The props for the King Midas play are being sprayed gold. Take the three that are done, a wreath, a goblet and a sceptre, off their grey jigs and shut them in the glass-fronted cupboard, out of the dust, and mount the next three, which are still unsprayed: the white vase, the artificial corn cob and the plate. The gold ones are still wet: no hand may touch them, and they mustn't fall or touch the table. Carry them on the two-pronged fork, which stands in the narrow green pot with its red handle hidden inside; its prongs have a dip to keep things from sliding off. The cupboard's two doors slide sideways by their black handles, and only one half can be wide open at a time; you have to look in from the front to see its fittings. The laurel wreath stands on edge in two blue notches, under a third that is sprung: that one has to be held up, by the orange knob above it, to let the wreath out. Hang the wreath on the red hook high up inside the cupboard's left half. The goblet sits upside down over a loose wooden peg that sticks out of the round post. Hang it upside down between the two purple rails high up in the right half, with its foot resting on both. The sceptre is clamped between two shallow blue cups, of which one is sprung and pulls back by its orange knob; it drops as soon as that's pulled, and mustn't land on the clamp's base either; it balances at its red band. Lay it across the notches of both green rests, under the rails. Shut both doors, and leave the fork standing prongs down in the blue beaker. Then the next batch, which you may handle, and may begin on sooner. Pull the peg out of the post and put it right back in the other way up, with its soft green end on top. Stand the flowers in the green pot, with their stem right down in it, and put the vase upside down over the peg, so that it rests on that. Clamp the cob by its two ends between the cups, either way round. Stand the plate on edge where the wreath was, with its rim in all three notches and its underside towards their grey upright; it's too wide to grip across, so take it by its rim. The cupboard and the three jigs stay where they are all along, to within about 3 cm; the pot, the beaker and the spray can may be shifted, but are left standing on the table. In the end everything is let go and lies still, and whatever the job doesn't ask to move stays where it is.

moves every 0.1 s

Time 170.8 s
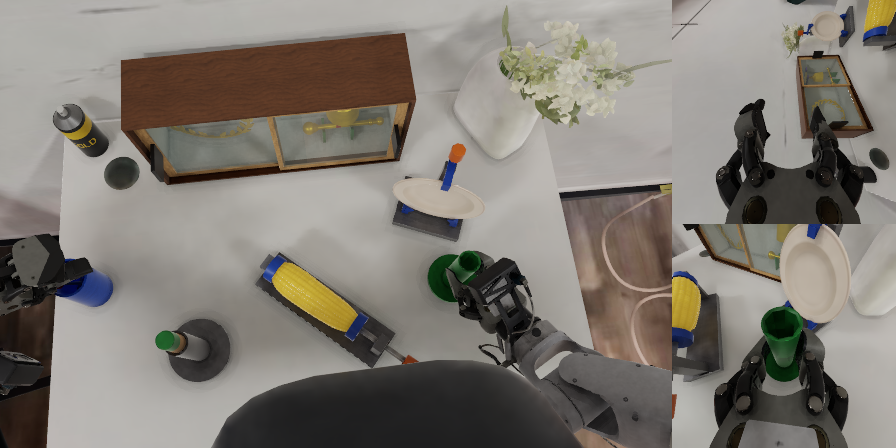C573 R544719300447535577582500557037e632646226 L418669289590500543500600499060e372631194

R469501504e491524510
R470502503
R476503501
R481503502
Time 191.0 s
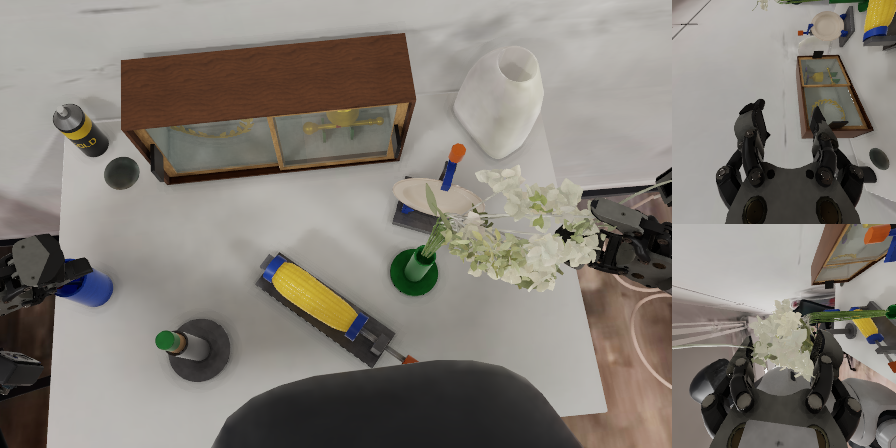C573 R560649296411498546494600493080e634615198 L418669289590500543500600499060e372631194

R500520500
R500520501
R500527501
R500534500
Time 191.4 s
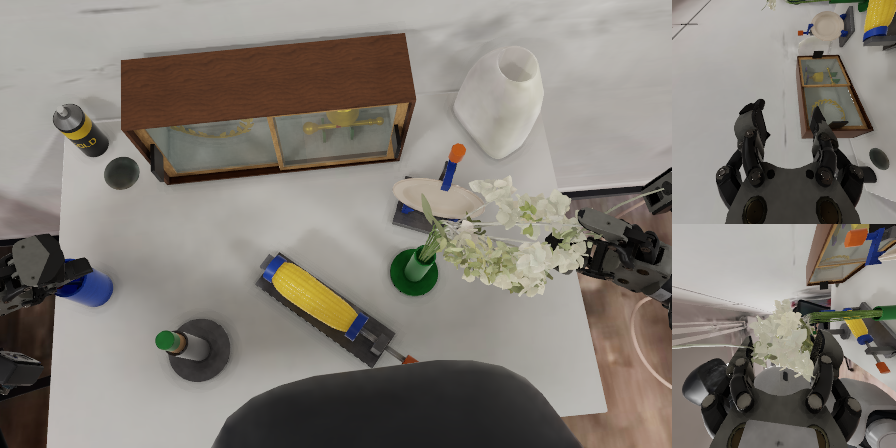C573 R561658296411498546494600494080e635618202 L418669289590500543500600499060e372631194

R499525500
R499526501
R500529501
R500526500
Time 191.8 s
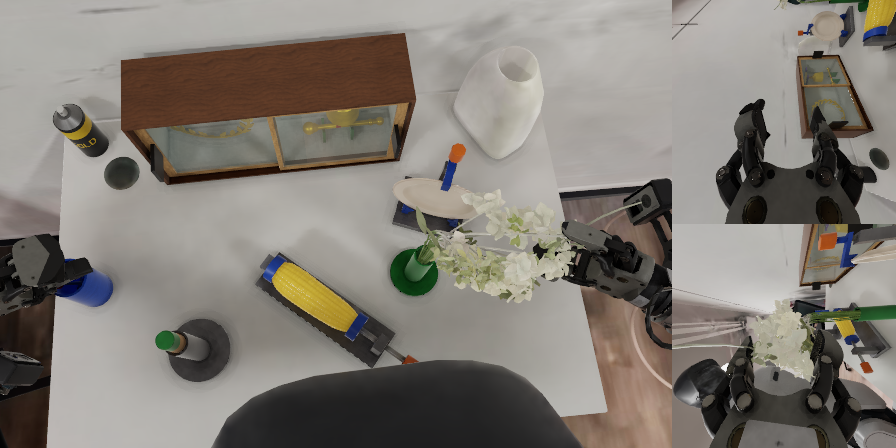C573 R561669296411498546494600493080e636622207 L418669289590500543500600499060e372631194

R499521500
R499520501
R499520500
R500516500
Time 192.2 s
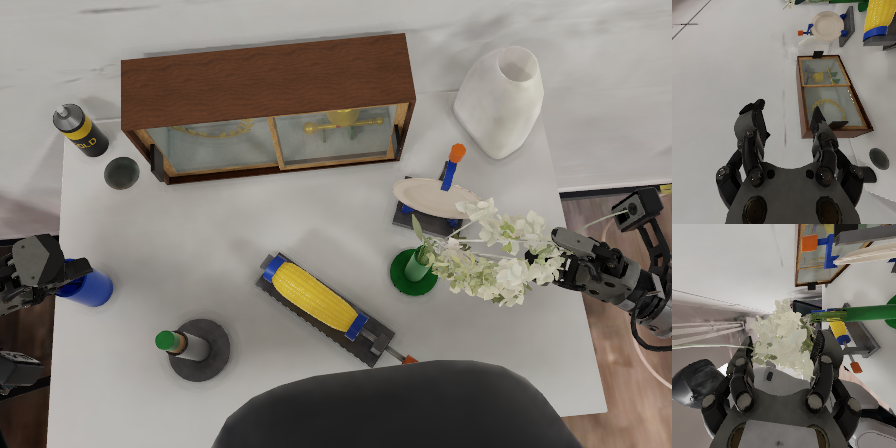C573 R561676296411498546494600493080e636626210 L418669289590500543500600499060e372631194

R500512500
R499510501
R499508501
R500507500
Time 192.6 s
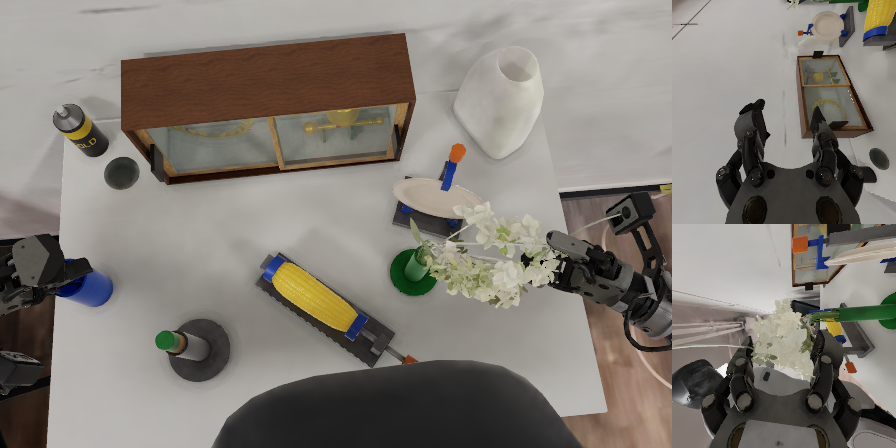C573 R560680296411498546494600493080e636627212 L418669289590500543500600499060e372631194

R500505500
R500505500
R500505501
R500506501
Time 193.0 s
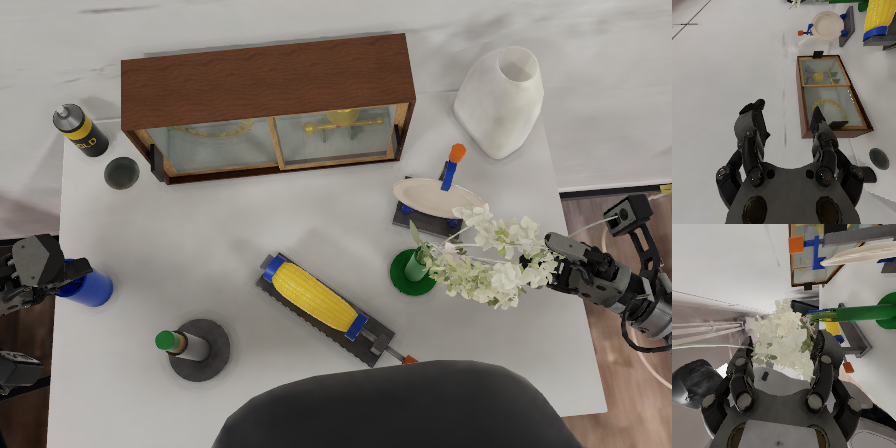C573 R560682296411498546494600493080e636629213 L418669289590500543500600499060e372631194

R500506500
R500504500500500500540
R500502500500500500540
R500501501500500500535
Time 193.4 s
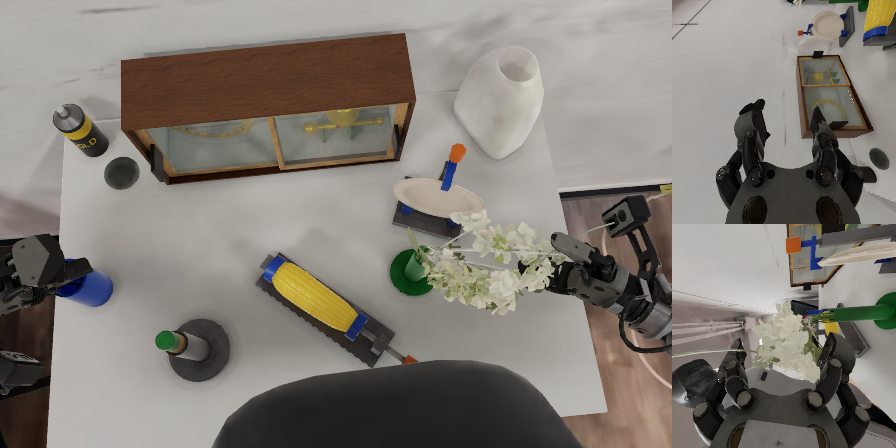C573 R561683296411498546494600493104e636629213 L418669289590500543500600499060e372631194

R500501501500500500516
hold
hold
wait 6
R513500493
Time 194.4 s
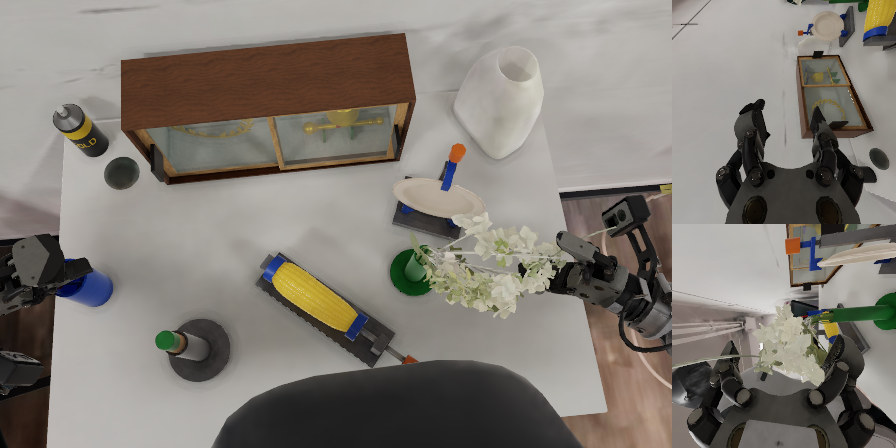C573 R561683296411497546494600493119e636629213 L418669289590500543500600499060e372631194

R526501486
R527503487
R527502487
R530501485
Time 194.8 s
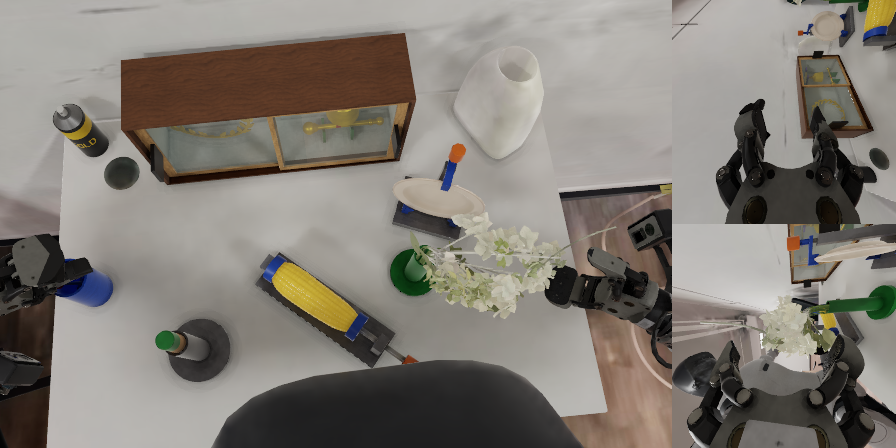C573 R571683290411497546493600493119e636626210 L418669289590500543500600499060e372631194

R527502488
R528504492500500497500
R533504493501499496500
R532507509503499492500
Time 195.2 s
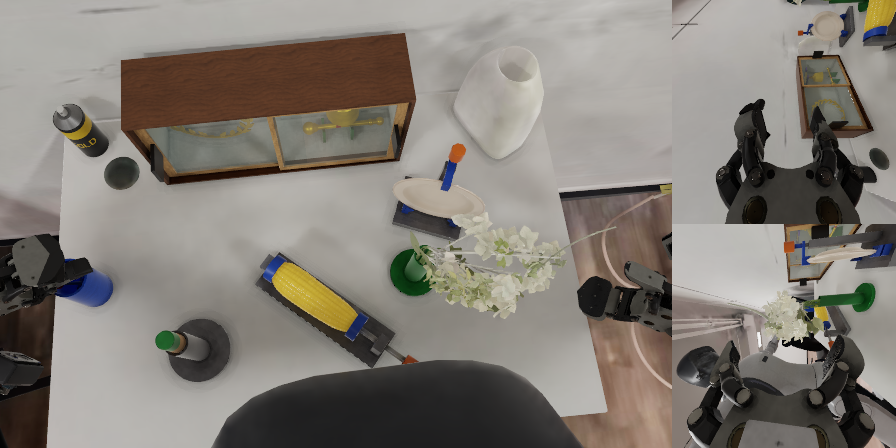C573 R583685287411501545498600494119e636624209 L418669289590500543500600499060e372631194

R524510524505498489500
R517508530506497490500
R513507532506497488500
R510508534507496486500
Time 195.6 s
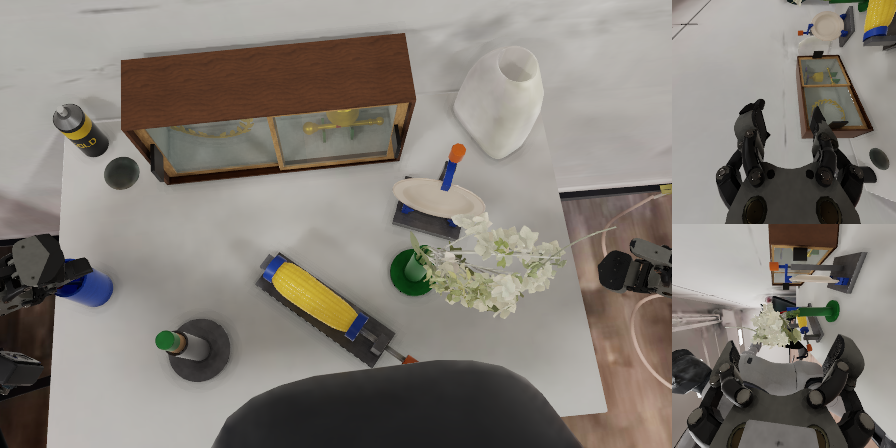C573 R590690298410514541516599501119e636629213 L418669289590500543500600499060e372631194

R506502527506498490500
R500500525506498490500
R496502527507496485500
R493499532509495484500
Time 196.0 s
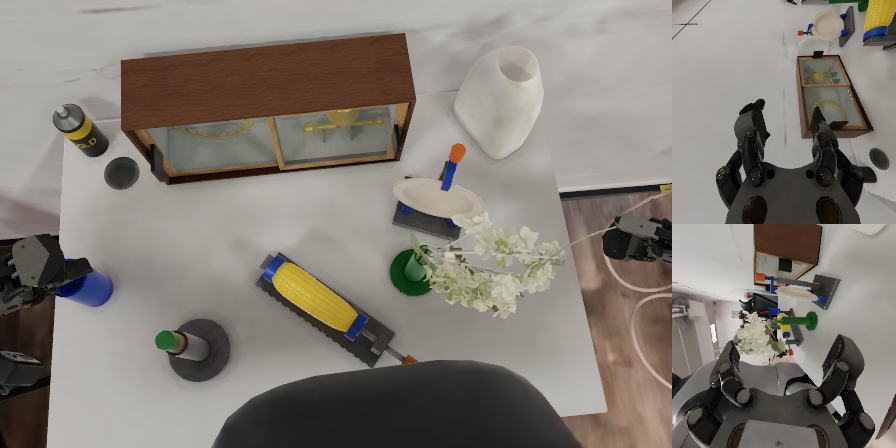C573 R590693308412528538534593510119e636633217 L418669289590500543500600499060e372631194

R491497532509495484500
R491498531509496484500
R490497532509496484500
R490498531508495484500
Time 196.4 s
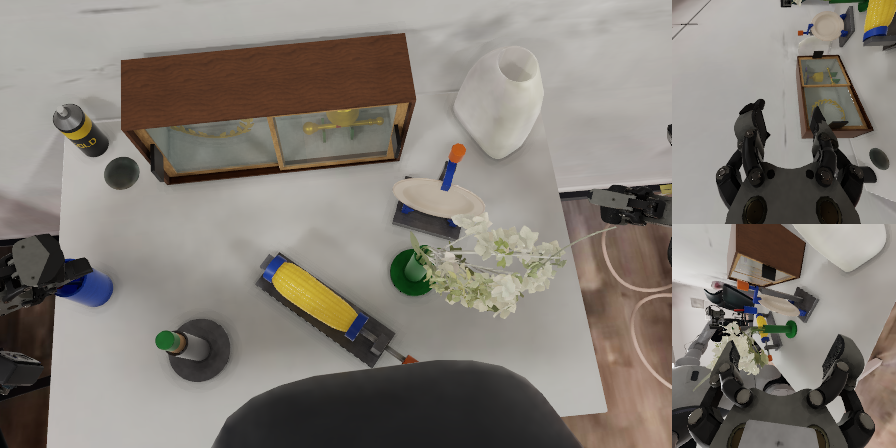C573 R588694320419546536555580522119e634637223 L418669289590500543500600499060e372631194

R490497531509495484500
R490497532509495484500
R490498531508495484500
R489497531508495485500
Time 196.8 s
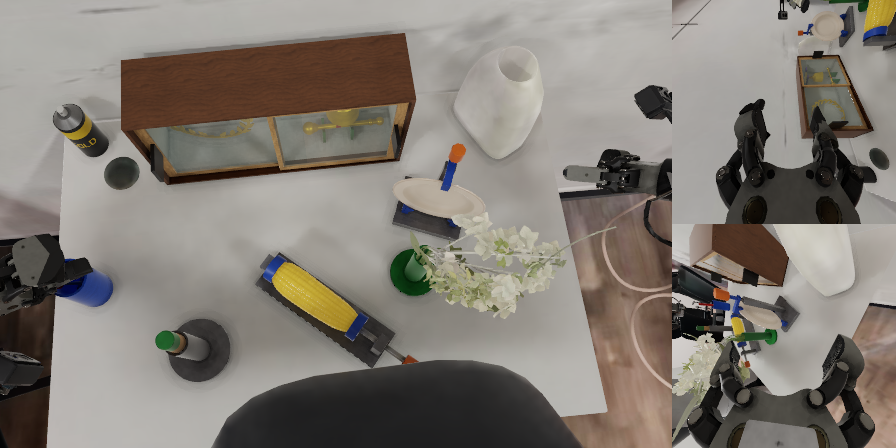C573 R585696332430561537571561535119e632641231 L418669289590500543500600499060e372631194

R489498531508495485500
R489498531509495484500
R488498530508495484500
R488498530508495484500
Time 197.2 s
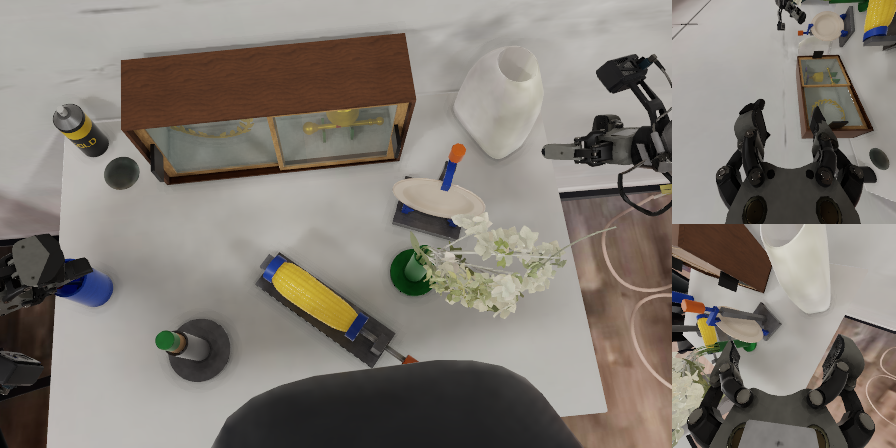C573 R583697342442571540580541544119e629644239 L418669289590500543500600499060e372631194

R489499530508495484500
R489500527507495485500e485509523
R490500523506496488500e486509520
R490499519505497491500
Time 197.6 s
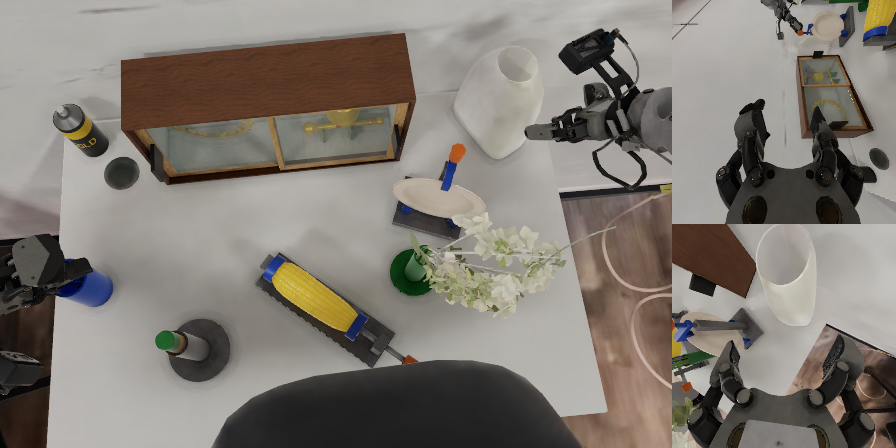C573 R580697354457578544583516553119e623647248 L418669289590500543500600499060e372631194

R495500510502498495500
R496499508502499496500
R498500509502499495500
R496500509502498495500
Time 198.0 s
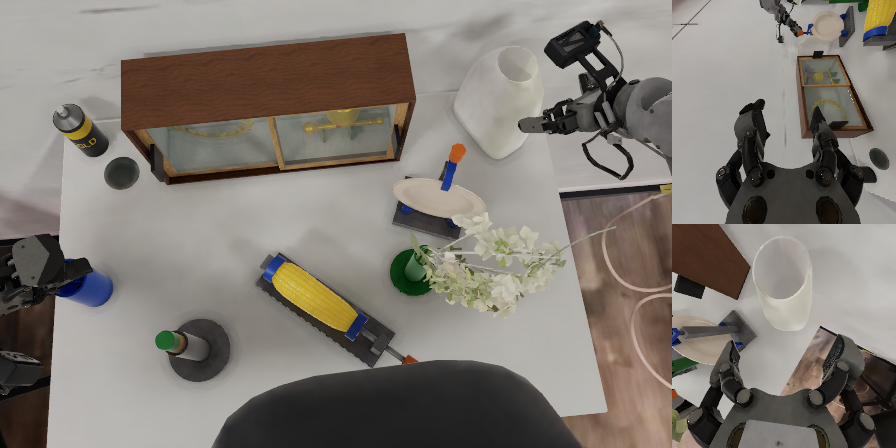C573 R579697357461580546583508555119e620647251 L418669289590500543500600499060e372631194

R496499508502498496500
R497500506501499496500
R498500505501499497500
R498500505502499497500
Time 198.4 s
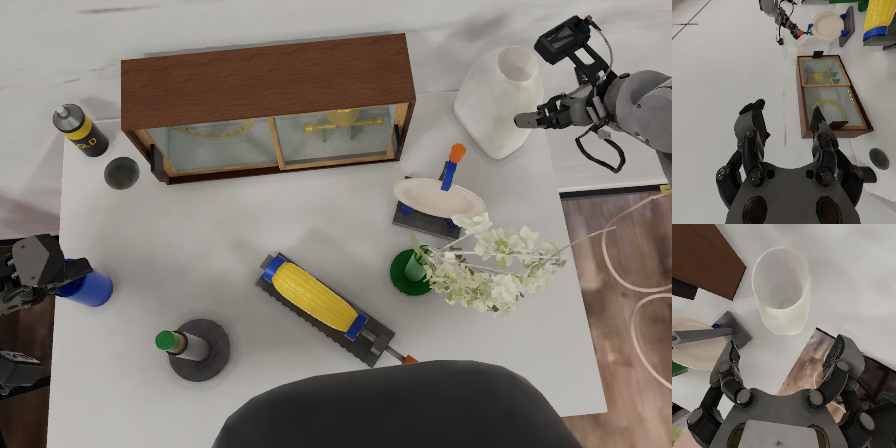C573 R578697360465581547583503556119e619647253 L418669289590500543500600499060e372631194

R498500506502499497500
R498500504
R498499502
hold
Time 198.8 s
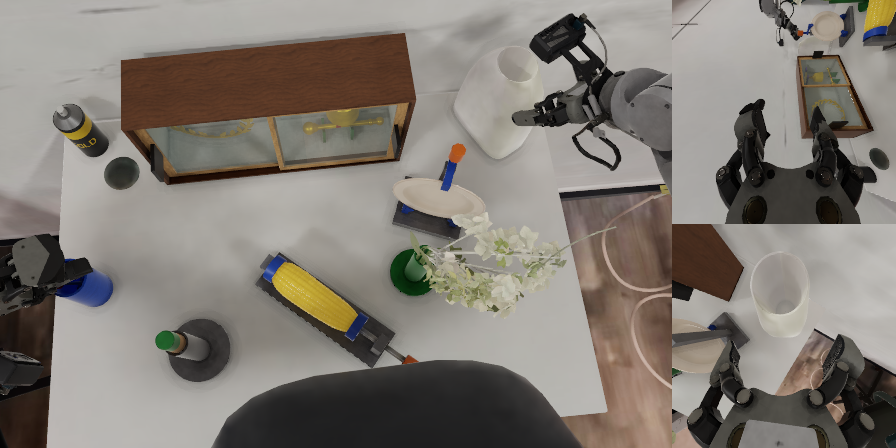C573 R577698361466581548582501557119e618647255 L418669289590500543500600499060e372631194

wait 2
R496508505
R493517511
R490523512499499499500
R490523511
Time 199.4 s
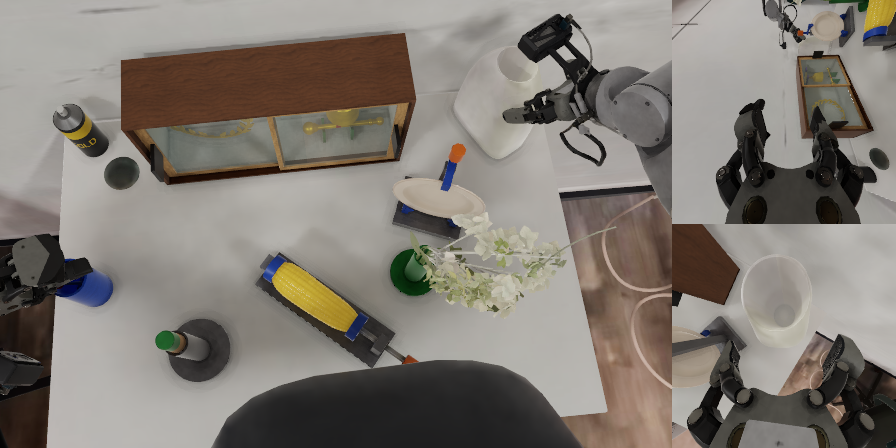C573 R575703365467581548582500557119e614649258 L418669289590500543500600499060e372631194

R492514507
R494512505
R495512507
R494514506
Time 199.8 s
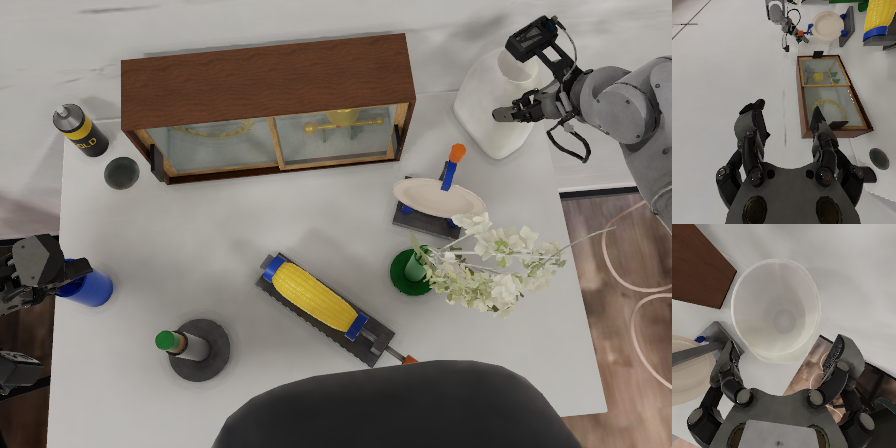C573 R573707368467581548582500557119e611650260 L418669289590500543500600499060e372631194

R495511504
R497506502500500500460
R499502500500500500460
R500501500500500500460
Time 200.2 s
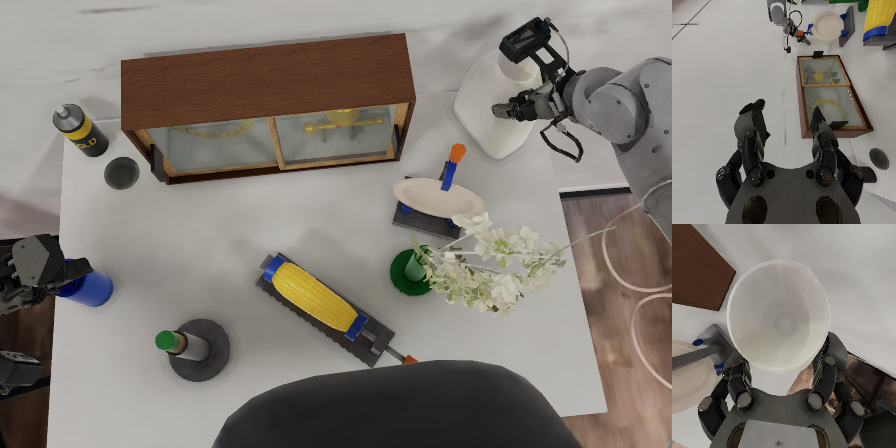C573 R572710369467581548582500558089e609651262 L418669289590500543500600499060e372631194

R500501500500500500460
R501501500500500500460
R501501499500500500460
R500501499500500500460
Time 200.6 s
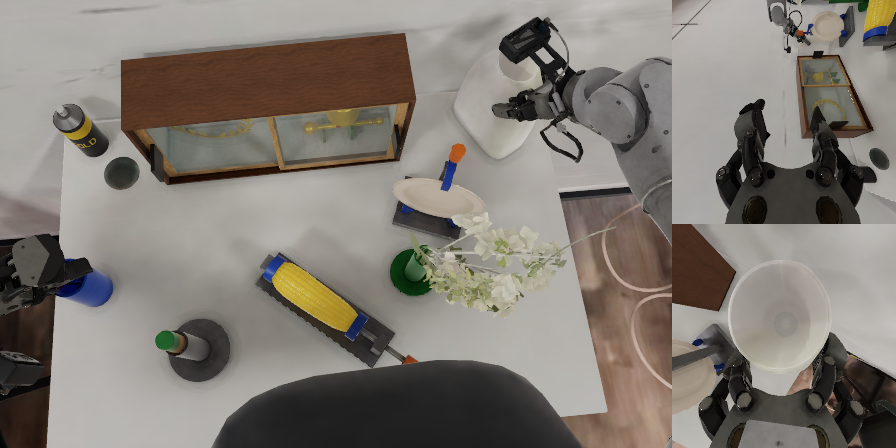C573 R571710369467581548582500558088e609651262 L418669289590500543500600499060e372631194

R500497500
R501493500
R500489500
R500486501
R500487502
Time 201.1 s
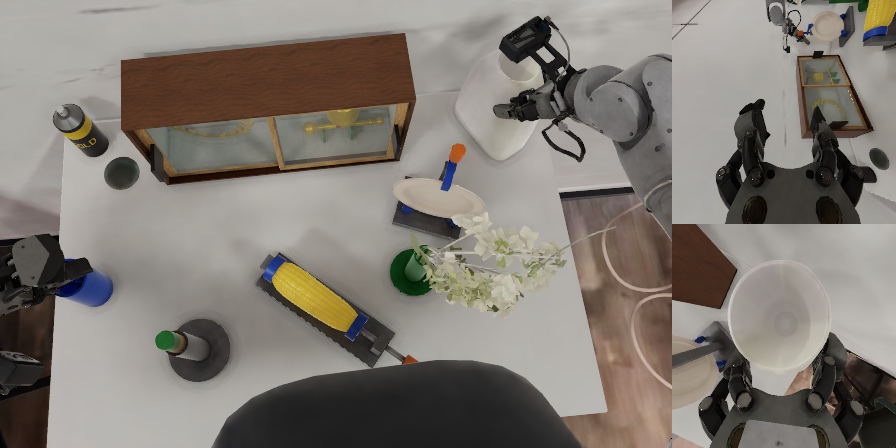C573 R572708368467582547582500558088e609651262 L418669289590500543500600499060e372631194

R500491503
R500493503
R500493503
R500493503
R500493503
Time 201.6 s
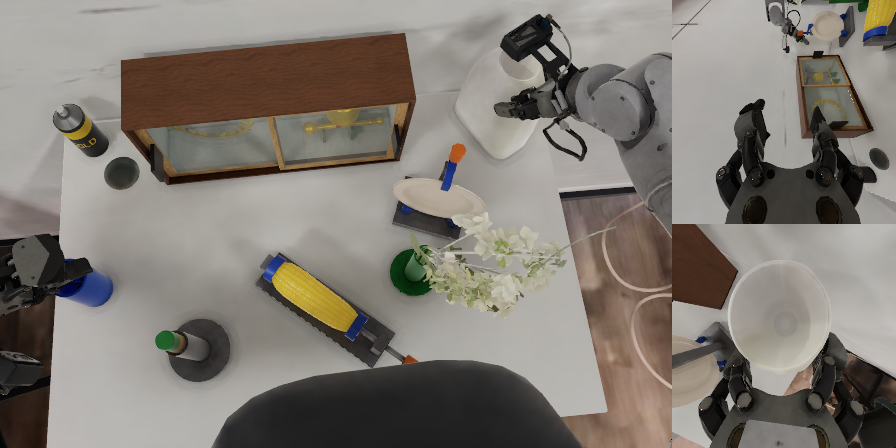C573 R572707368467582547582500558088e610650262 L418669289590500543500600499060e372631194

R500495502
R500497501
R499499501
hold
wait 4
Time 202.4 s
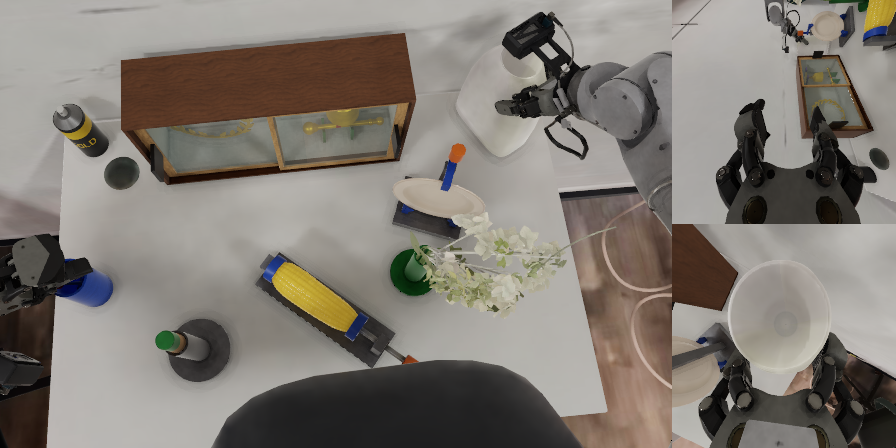C573 R572707369467582548582500558088e610650261 L418669289590500543500600499060e372629195

R499492501 L513494505501496498540
R500484500 L526488510501492497540
R499480500 L535493508497493498540
R501487500 L522497503498496498529
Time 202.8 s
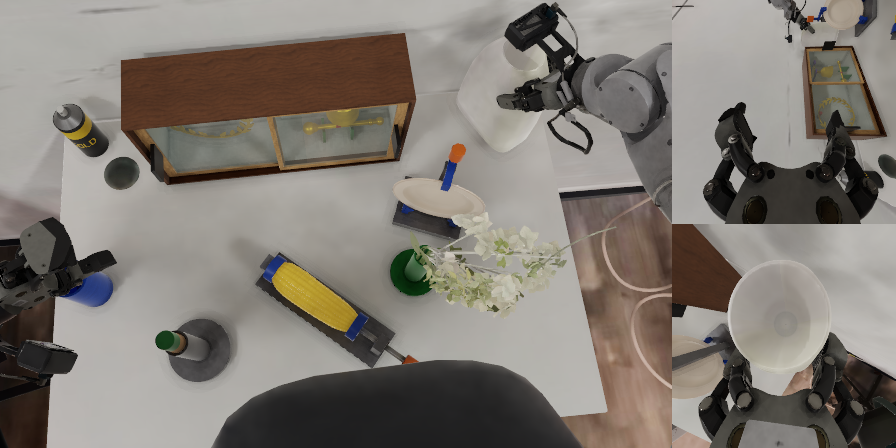C573 R571701369467581548582500558088e610649262 L426665293586496552504600501108e373615201

R502486498499501501490 L522492504500497498518
R504482496498502502490 L527488509501495497508
R504475497499502502490 L535485509501496497500e499503497
R503483498 L523491505501498498500e498508494
